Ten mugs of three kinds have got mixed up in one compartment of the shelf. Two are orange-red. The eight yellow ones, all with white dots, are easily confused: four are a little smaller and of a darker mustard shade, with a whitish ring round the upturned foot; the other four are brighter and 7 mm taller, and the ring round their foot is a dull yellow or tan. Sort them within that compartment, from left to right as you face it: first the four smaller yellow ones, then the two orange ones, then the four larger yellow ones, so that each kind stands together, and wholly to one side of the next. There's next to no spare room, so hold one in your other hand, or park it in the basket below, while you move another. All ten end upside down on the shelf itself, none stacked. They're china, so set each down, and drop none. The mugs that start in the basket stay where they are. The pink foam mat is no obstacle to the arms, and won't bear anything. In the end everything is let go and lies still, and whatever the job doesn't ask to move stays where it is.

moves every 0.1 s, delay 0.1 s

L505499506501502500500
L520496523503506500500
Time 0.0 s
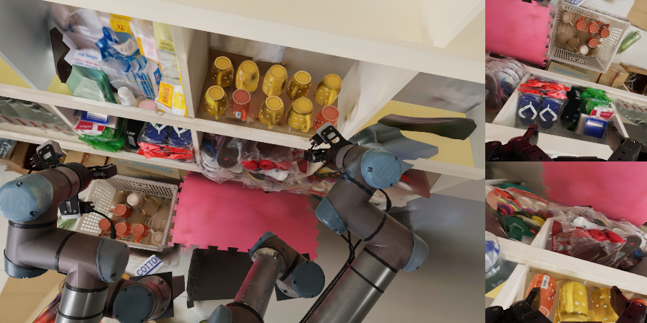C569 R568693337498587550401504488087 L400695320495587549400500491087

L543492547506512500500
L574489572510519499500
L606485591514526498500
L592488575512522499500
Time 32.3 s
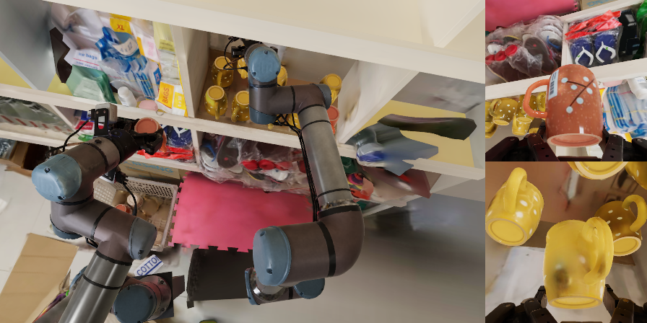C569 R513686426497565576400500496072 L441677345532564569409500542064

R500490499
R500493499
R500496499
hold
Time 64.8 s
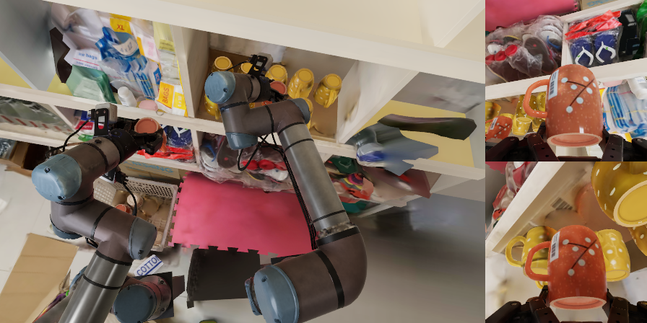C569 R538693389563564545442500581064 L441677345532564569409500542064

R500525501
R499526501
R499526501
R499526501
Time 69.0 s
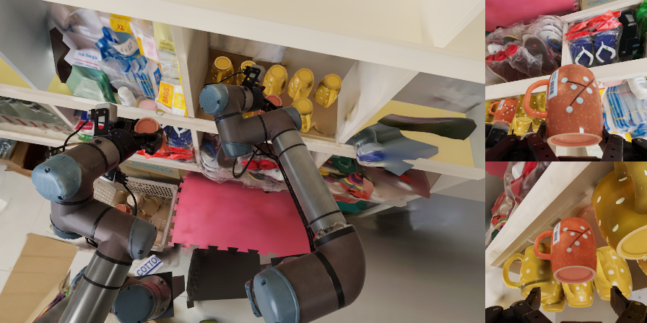C569 R534701387562564545442500581087 L441677345532564569409500542064

R500502500
hold
hold
hold
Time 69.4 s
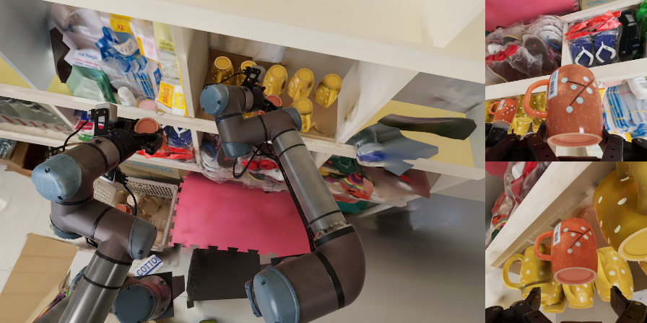C569 R534702387562564545442500581087 L441677345532564569409500542064

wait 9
R501500509499499500500
R502500532499496501500
R506500562499492501500
R511500588500488501500
R515500599500486500500
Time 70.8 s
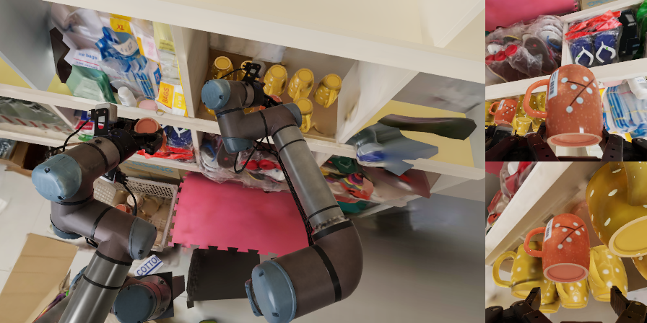C569 R534702394561565546440500580087 L441677345532564569409500542064

R516500588501487499500
R513501563501491499500
R509501539501494499500
R506501521500497499500
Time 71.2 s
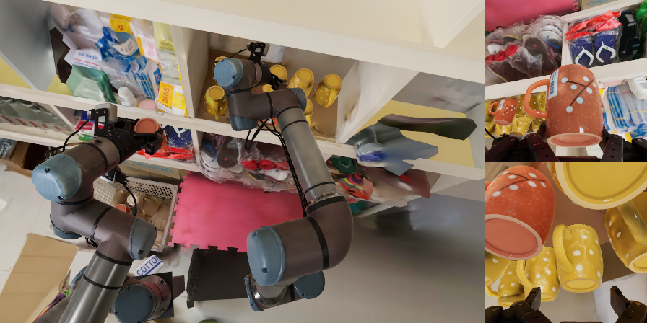C569 R538702415555564553431500573087 L441677345532564569409500542064

R504501510
R502500505
R502500502
hold
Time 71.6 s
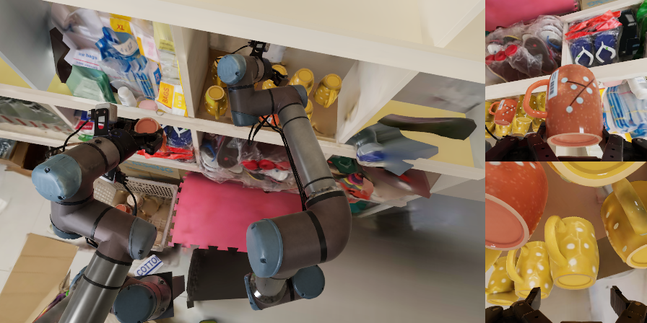C569 R539702418555564553430500572087 L441677345532564569409500542064

hold
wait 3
R501505501
R503510503
R505514505
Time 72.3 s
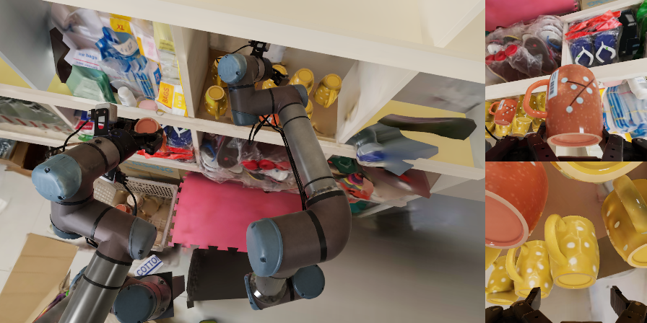C569 R539702418555564553430500572087 L441677345532564569409500542064

R507518507
R508519508
R508520509
R507518507
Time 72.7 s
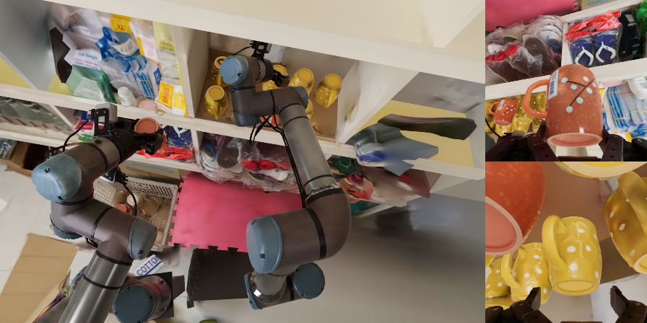C569 R541705420555564553430500572087 L441677345532564569409500542064

R505517505
R503513503
R502511501
R501507501500500500460
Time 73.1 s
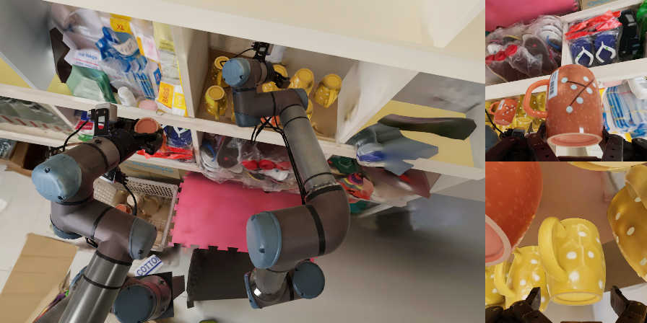C569 R542709421555564553430500572087 L441677345532564569409500542064

R500505500500500500460
R500503500500500500460
R500502500
R500502500500500500460
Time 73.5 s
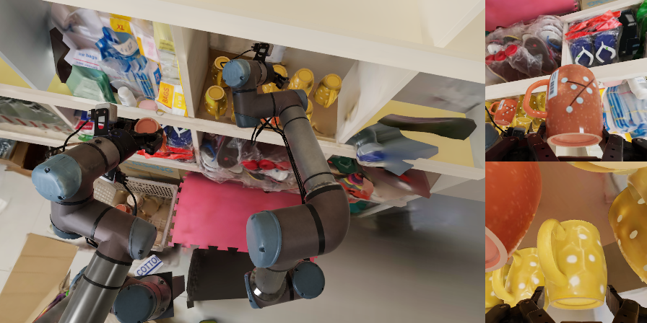C569 R542710421555564554430500572076 L441677345532564569409500542064

R500502500500500500460
R500502500500500500460
R500502500499500500460
hold
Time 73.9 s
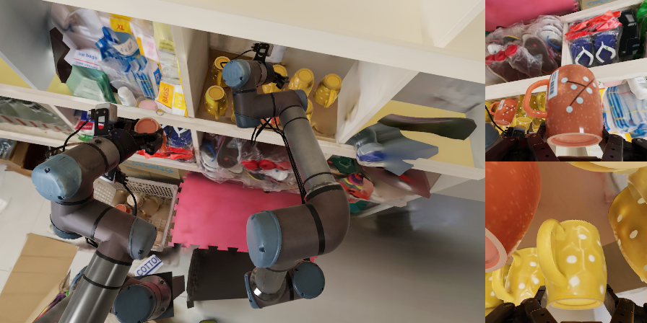C569 R542710421555564554430500572073 L441677345532564569409500542064

hold
hold
hold
R500493500
R500485500
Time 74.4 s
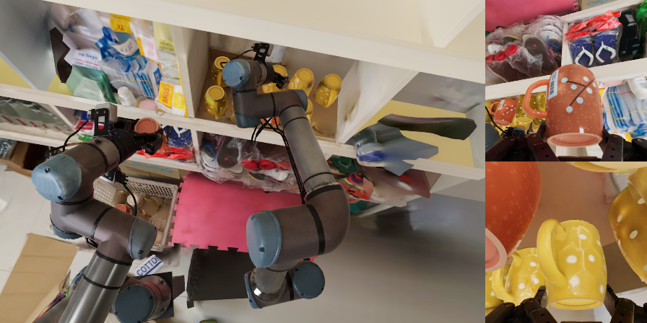C569 R542710421555564554430500572073 L441677345532564569409500542064

R500461500
R500437500
R500417499
R500429499
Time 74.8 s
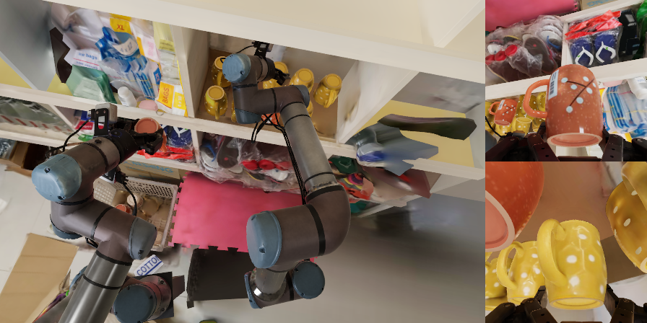C569 R542704421555565553430501572073 L441677345532564569409500542064

R500423498
R500443498
R500458498
R500474498
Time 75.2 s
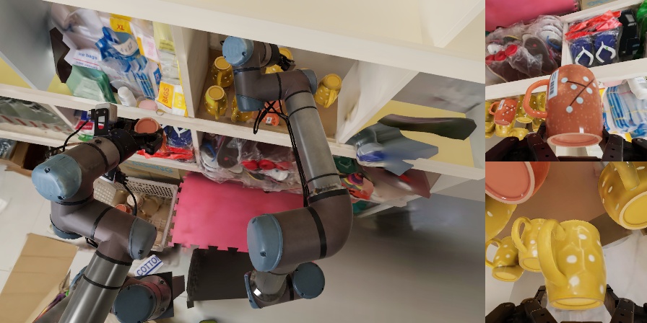C569 R542687421555565553430501572073 L441677345532564569409500542064

R500485499
R500492499
R500497500
hold
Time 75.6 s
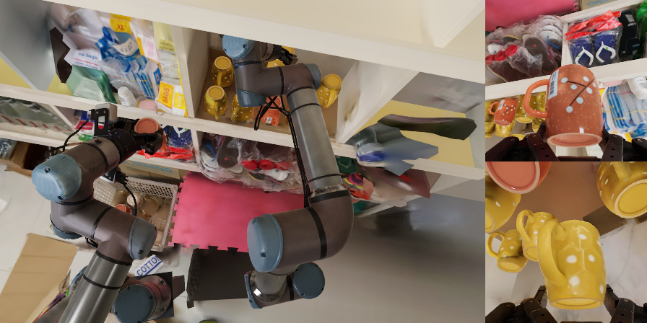C569 R542682421555565553430501572073 L441677345532564569409500542064

R500503500
R500504500
R500504500
R500504500
R500503500
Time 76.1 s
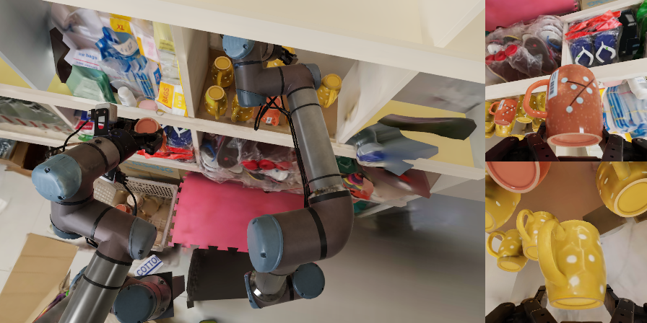C569 R542682421555564553430500572073 L441677345532564569409500542064

hold
hold
hold
hold
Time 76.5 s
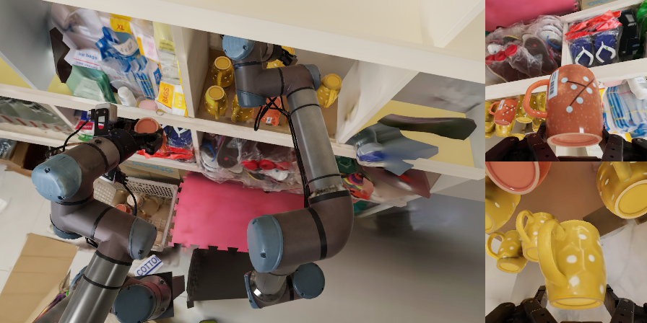C569 R542682421555564553430500572072 L441677345532564569409500542064

hold
R513497493500501500490
R545494474500506500490
R585491445500512500490
R620492414500517500490
R603495424500515500490
R608500407500517500490
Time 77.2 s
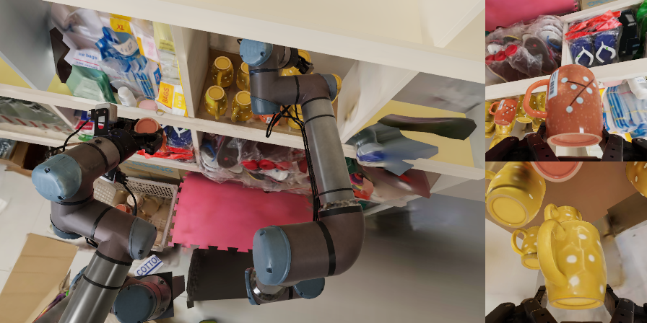C569 R559680410559564549436501577072 L441677345532564569409500542064

R576503430500512500490
R574507424500513500490
R560508434501511500490
R543507450501508501490
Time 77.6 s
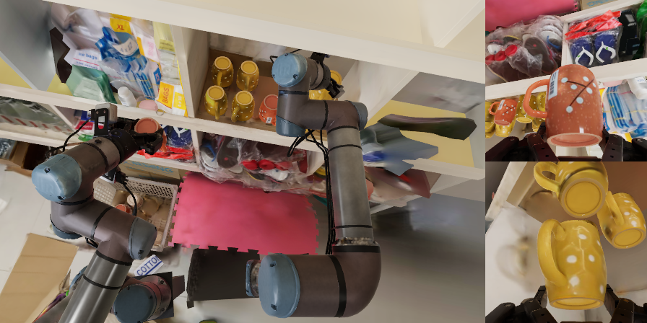C569 R580680390565564541446501584072 L441677345532564569409500542064

R528505467500505501490
R515503482500503501490
R507502491
R503502496
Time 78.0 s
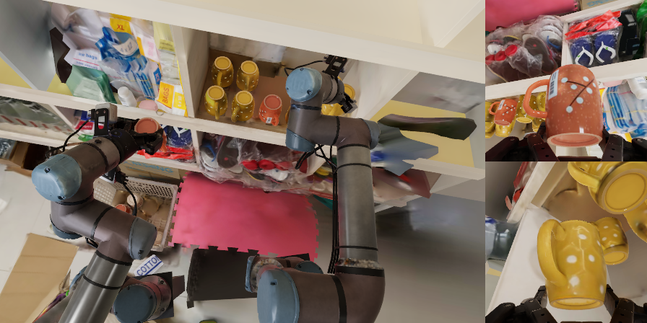C569 R588681380566564538451500587072 L441677345532564569409500542064

R502502498
hold
hold
hold
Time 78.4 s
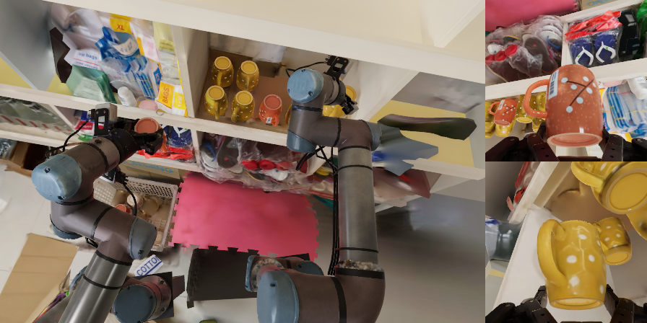C569 R589682380567565537451500587072 L441677345532564569409500542064

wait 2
R499505501
R499511501
R499511501
R499515501
R499518501
R499521501
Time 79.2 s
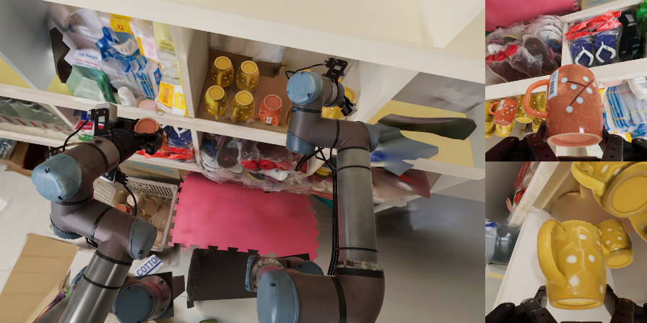C569 R589684380566565537451500587072 L441677345532564569409500542064

R499523501
R499524501
R500524500
R500524500
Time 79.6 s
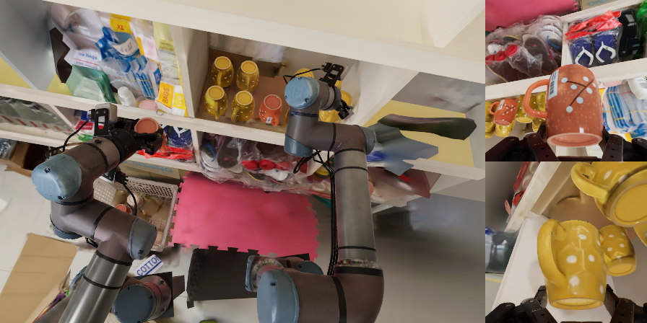C569 R589690380566565537451500587072 L441677345532564569409500542064

R500524500
R500524500
R500525500
R500525500
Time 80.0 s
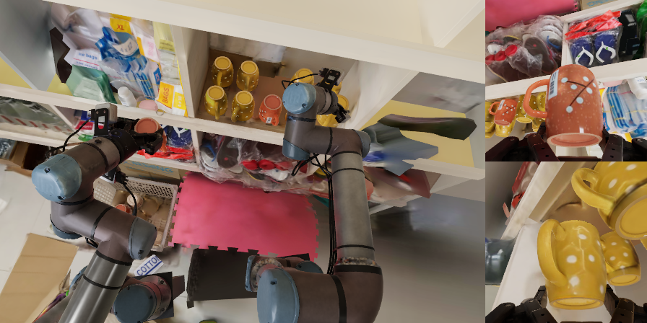C569 R589695380566565537451500587072 L441677345532564569409500542064

R500525500
R500524501
R500524501
R500524501
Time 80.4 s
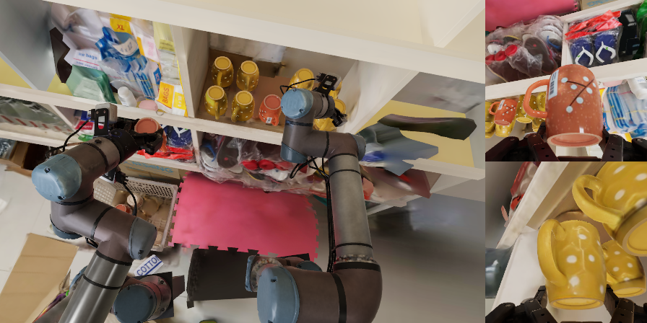C569 R589701380566565537451500587072 L441677345532564569409500542064

R500524500
R500519500
R500516500
R500513500
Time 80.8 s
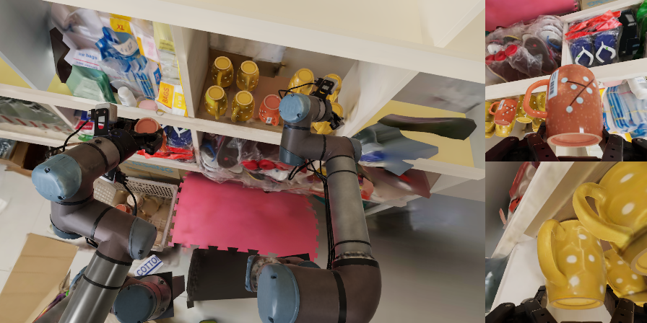C569 R589707380566565537451500587072 L441677345532564569409500542064

R500510500
R500508500
R500506500500500499515
R500504501500500499515
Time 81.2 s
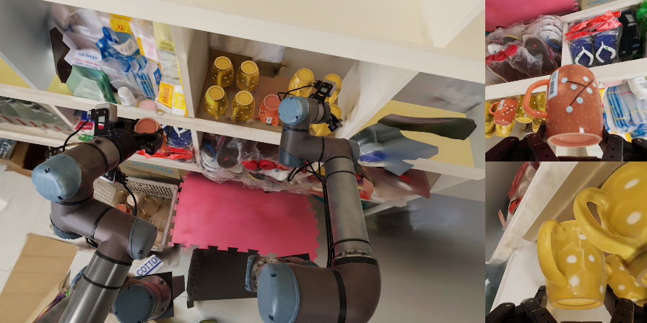C569 R589709380566565537451500587072 L441677345532564569409500542064

R500502501500500499515
R499501501500500500515
R499500500500500500515
hold
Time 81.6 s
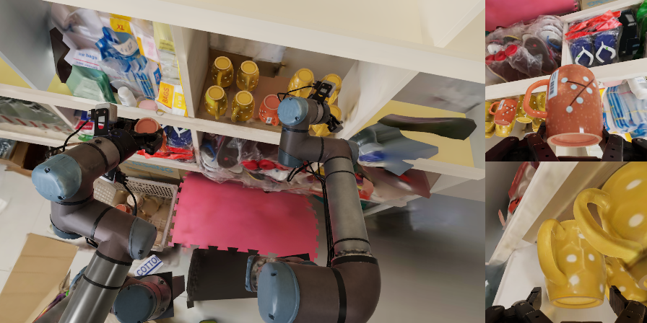C569 R589710380567564537451500587086 L441677345532564569409500542064

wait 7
R498495499
R496490498
R491478495
R486468491
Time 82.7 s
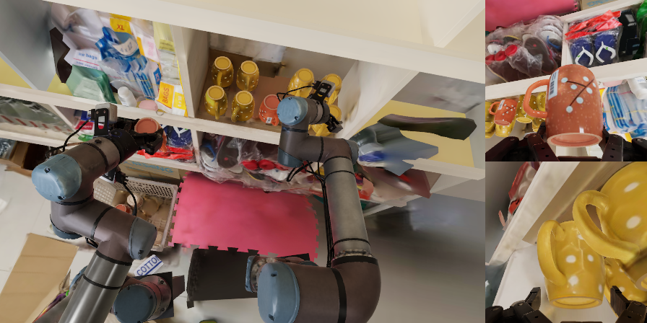C569 R588709380567565537451500587087 L441677345532564569409500542064

R488472492
R491479494
R495487496
R497493498
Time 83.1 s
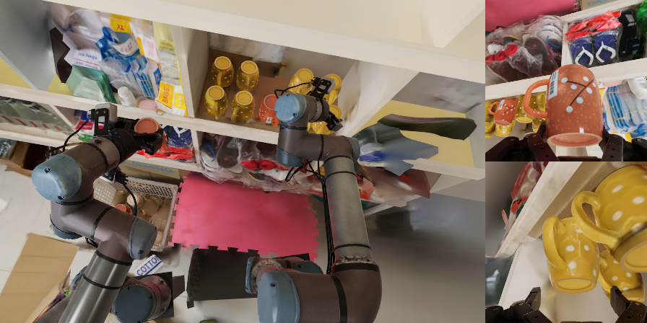C569 R585703378567565537451500587087 L441677345532564569409500542064

R499496499
hold
hold
R501502501
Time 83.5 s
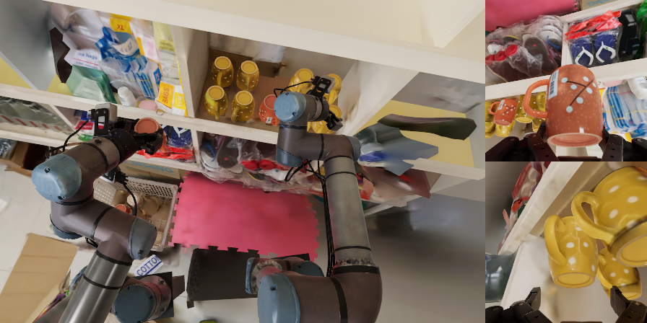C569 R585701377567564537451500587087 L441677345532564569409500542064

R501503501
R501503501
R501503500
R501503500
hold
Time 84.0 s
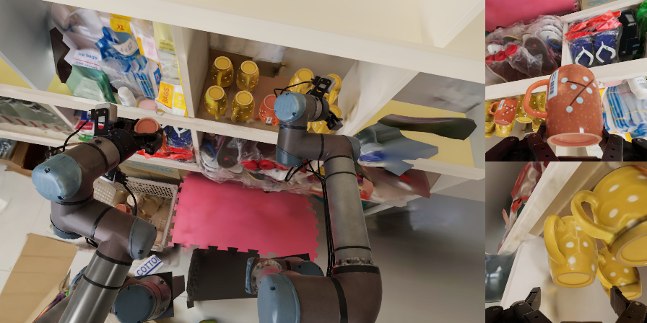C569 R585701378567564538451500587087 L441677345532564569409500542064

hold
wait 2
R500498496500498500500
R501493484499494502500
R502487469498488503500
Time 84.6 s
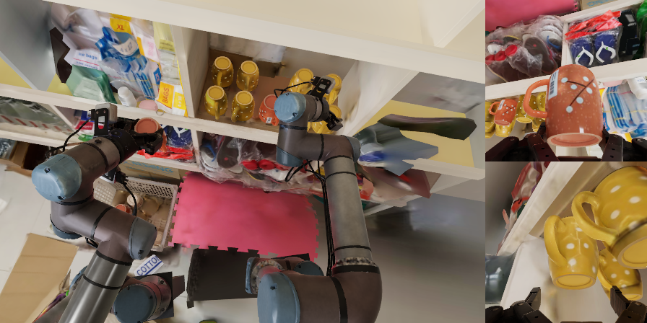C569 R585702377566565538451500587087 L441677345532564569409500542064

R500480452498481504500
R496476439499474503500
R490475432500469501500
R484477432502468499500
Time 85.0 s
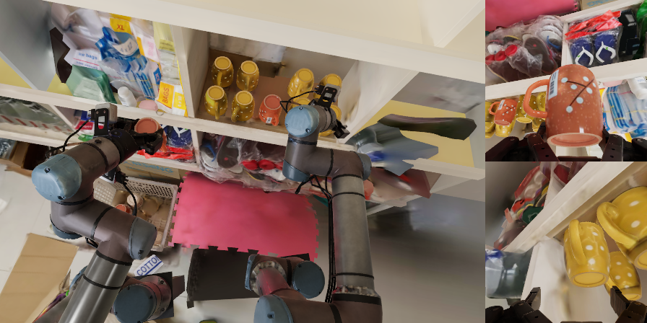C569 R585697365557568547437500577087 L441677345532564569409500542064

R481481440503470497500
R482486454504476496500
R487491469503484497500
R491494482502490498500
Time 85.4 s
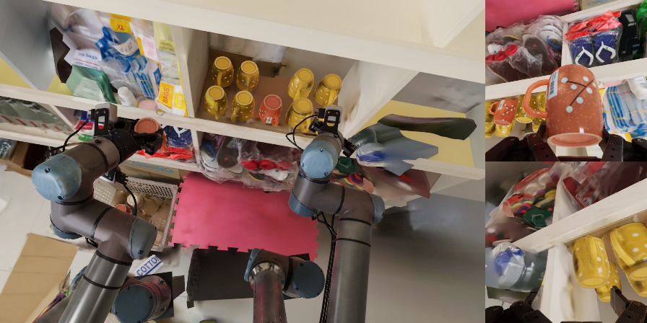C569 R581693353546566559422500562087 L441677345532564569409500542064

R495496491501495499500
R498498496
R499499498
hold
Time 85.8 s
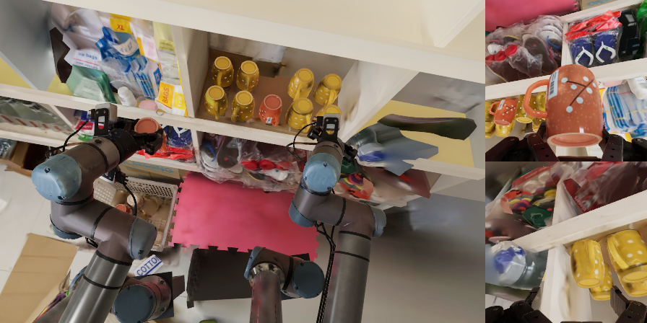C569 R579692350543565563418500557087 L441677345532564569409500542064

hold
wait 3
L508499506500502500490
L529496521500508500490
L561494542499515500490
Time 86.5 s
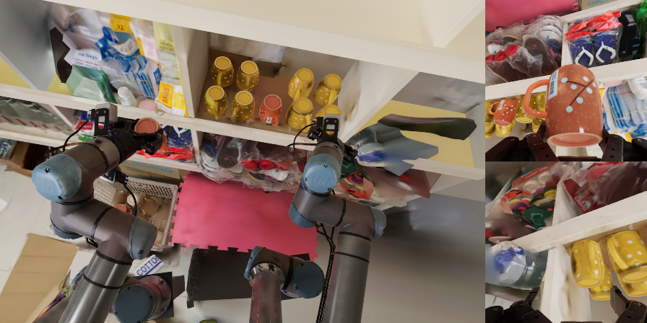C569 R579692350543565563418500557087 L441677346533565569410500543064

L597494564500524500490
L586496556500521500490
L609502565500526500490
L625510569500529500490
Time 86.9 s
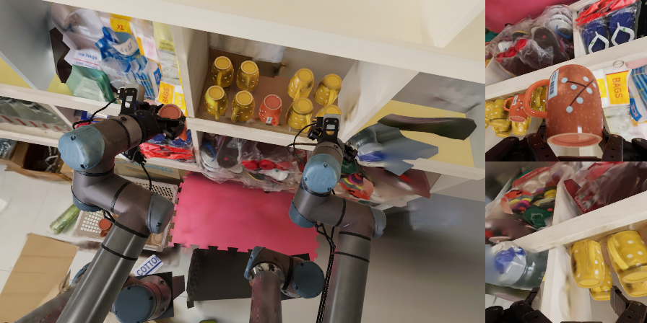C569 R579692350543565563418500557087 L459676357542565563417500556064

L603510555500524500490
L613517555500525500490
L607521548501523499490
L592521539501520499490
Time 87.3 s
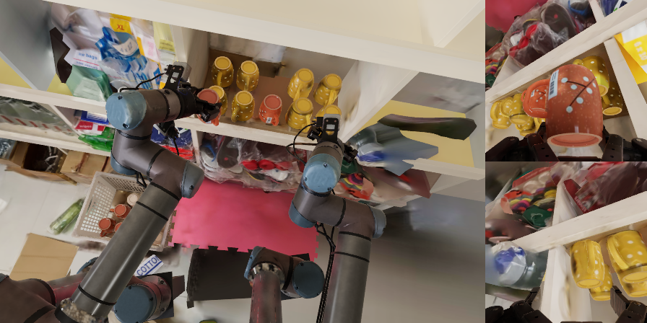C569 R579693350543565563418500557087 L489679373556565551432500574064

L567516527501515499490
L542511516500509499490
L523505508500505500490
L512502503
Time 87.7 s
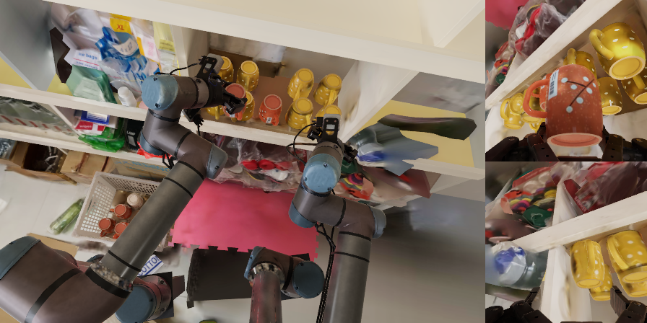C569 R579693350543565563418500557087 L504683379562565545441500581064

L506500501
L503500500
hold
hold
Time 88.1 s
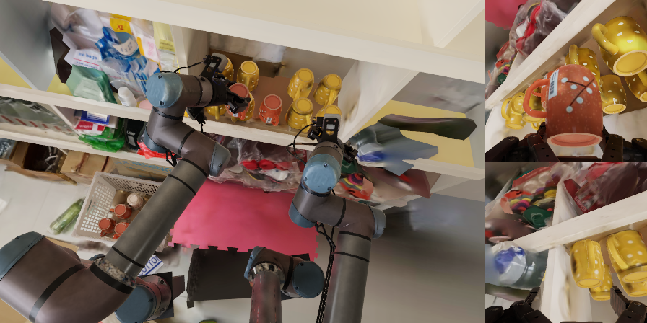C569 R579692350543565563418500557087 L506683379562565544442500582064

L503499504
L511496514
L523492530
L537489547
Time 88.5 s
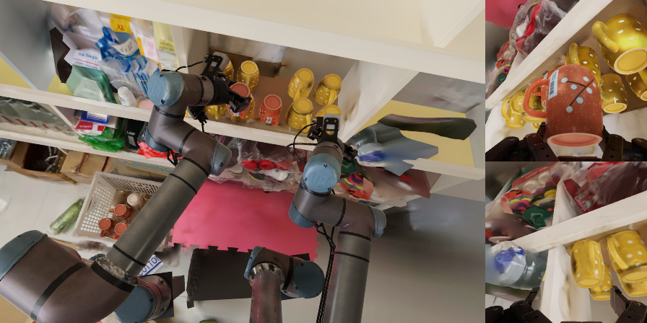C569 R579692350543565563418500557087 L507683380562565544442500582064

L549488564
L559490576
L566494582
L569500582
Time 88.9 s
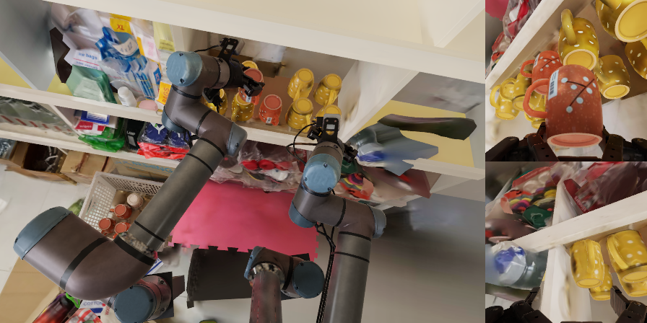C569 R579692350543565563418500557087 L518680394563565544443500582064

L567507577
L561512569
L551514557
L538513542
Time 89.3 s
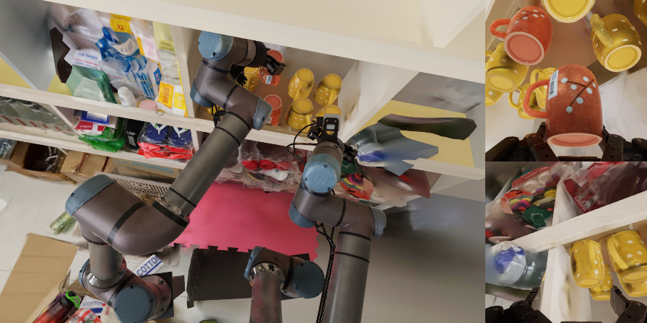C569 R579692350543565563418500557087 L537681414563565544443500582064

L524509527
L513506516
L506503508
L502502504
